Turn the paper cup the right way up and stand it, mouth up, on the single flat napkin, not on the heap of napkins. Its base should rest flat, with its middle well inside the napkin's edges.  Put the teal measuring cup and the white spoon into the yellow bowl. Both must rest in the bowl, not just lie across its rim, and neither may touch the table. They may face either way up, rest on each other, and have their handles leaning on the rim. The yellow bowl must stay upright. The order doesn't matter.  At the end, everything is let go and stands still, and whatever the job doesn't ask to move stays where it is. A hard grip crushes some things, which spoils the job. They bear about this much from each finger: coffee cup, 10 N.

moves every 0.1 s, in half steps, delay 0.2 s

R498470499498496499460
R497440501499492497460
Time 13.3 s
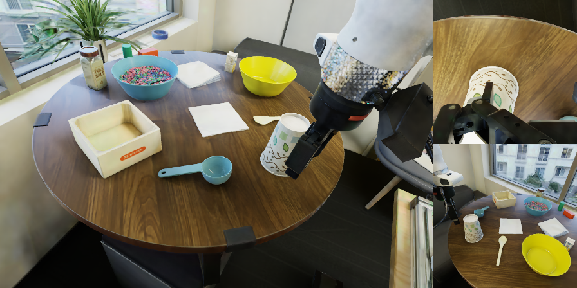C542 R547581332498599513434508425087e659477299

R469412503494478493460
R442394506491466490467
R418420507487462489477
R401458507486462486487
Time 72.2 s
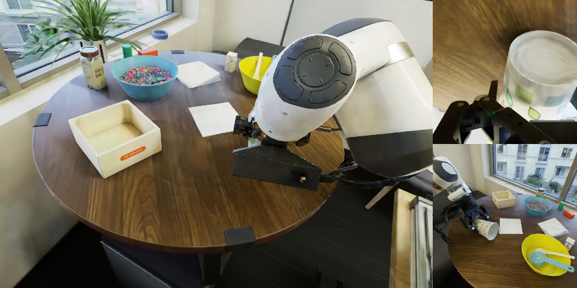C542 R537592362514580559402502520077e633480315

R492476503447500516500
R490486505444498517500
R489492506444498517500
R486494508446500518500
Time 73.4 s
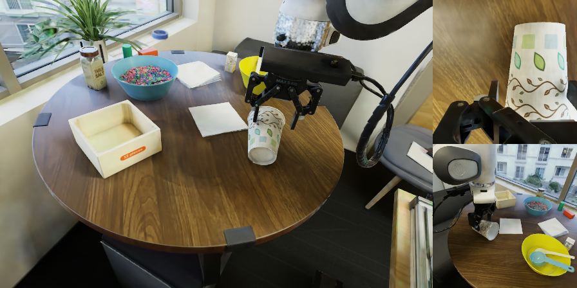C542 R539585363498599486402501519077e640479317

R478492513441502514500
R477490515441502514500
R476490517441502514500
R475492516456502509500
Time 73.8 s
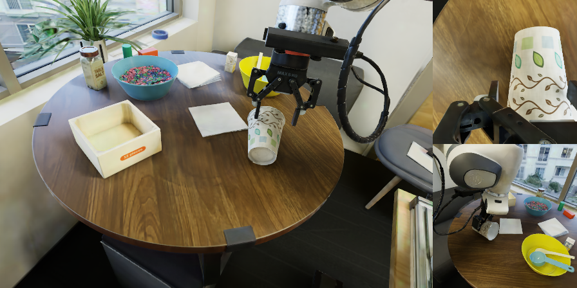C542 R540583363493591460402501518077e637481325

R475496516472502506500
R475498510483502504500
R479496505490504503500
R481494504493504502500
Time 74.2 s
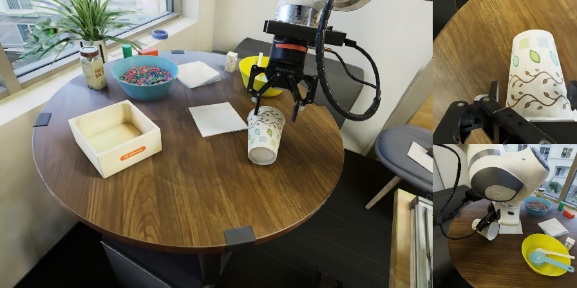C542 R539583365491584446402500518077e635483332

R483494504493504502500
R485498505495504502500
R490502505
R496504505
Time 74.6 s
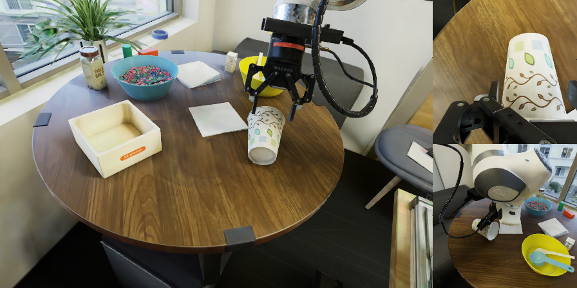C542 R537582364489583445402499518077e634484333

R499504504
hold
hold
R501498496
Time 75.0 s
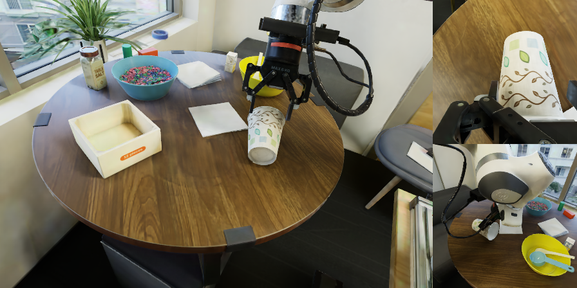C542 R537583365488582444402499520077e633484334

hold
hold
hold
R504498501
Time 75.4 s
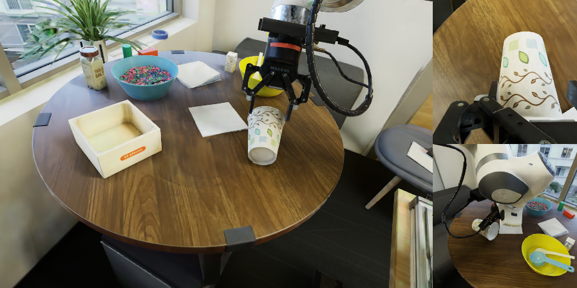C542 R537583365488582444402499519077e633484334

hold
hold
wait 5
R503502497
R503502497
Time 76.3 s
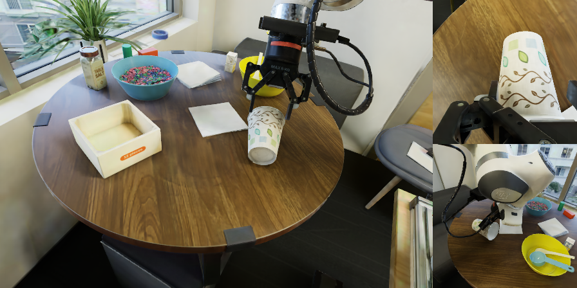C542 R537582365488582444402500520077e633484334

R503514497
R503524499
R503526499
R499528502
R493528506
R490526509
R488526510
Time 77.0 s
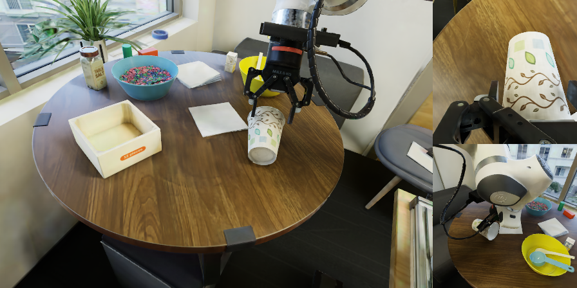C542 R538584364490581443402501520077e633484334

R487526512
R488530510
R488534510
R489536511
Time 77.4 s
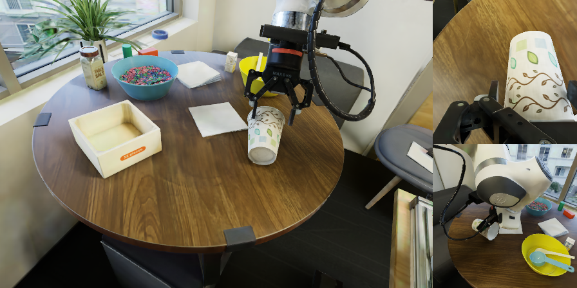C542 R538585364490581443402501520077e633484334

R489538511
R492538510
R494536510
R495536509
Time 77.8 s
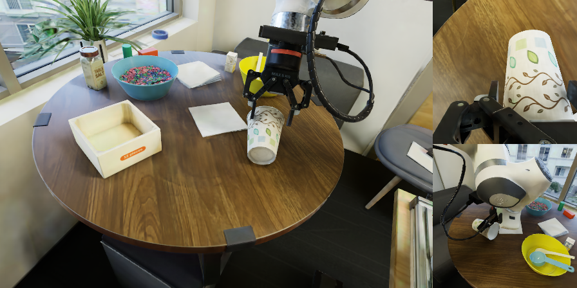C542 R538585364489582443402501520077e633484334

R496534509
R496534509
R496534509
R497530507
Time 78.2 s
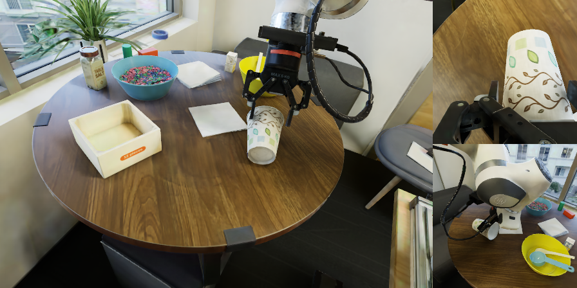C542 R537586364488582443402501521077e633485335

R495516507
R495506509
R495506509
R495506509
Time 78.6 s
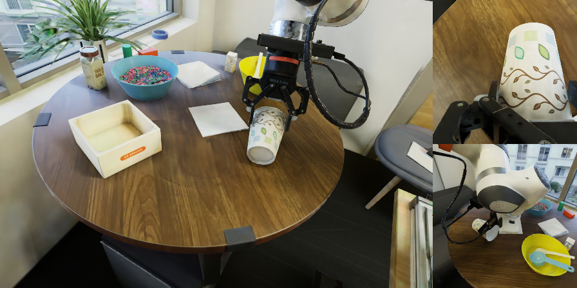C542 R538589364489581443402501520078e632485335

R495506509
R495506509
R495506509
R495506509
R495506509
R495506509
R495506509
R495476509511496500500
R494448510519496496500
R487418517533496493500
R480390518545498489500
R473388520552500488500
R467400519556502487500
R465420523556502487500
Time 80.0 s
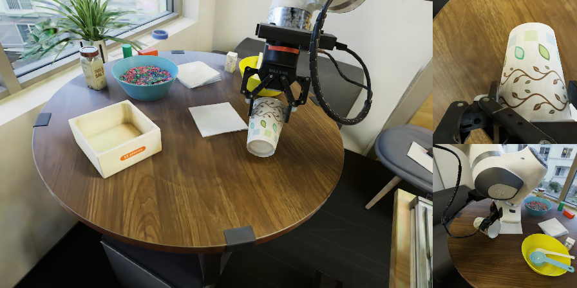C542 R536581367493590457401501517078e633483331

R462436526556502487500
R461446530554504489500
R460450532554504489500
R458454531554504489500
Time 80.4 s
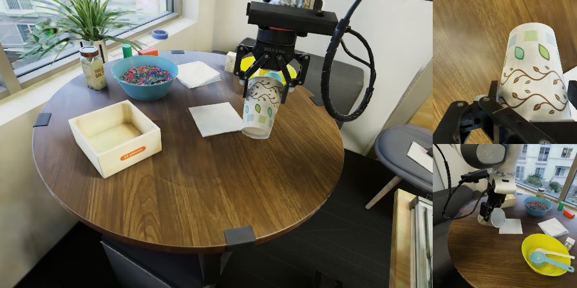C542 R531573370500599484401503515078e634481325

R458456531554504489500
R454464531553504490500
R451470533552504492500
R448478534552504492500
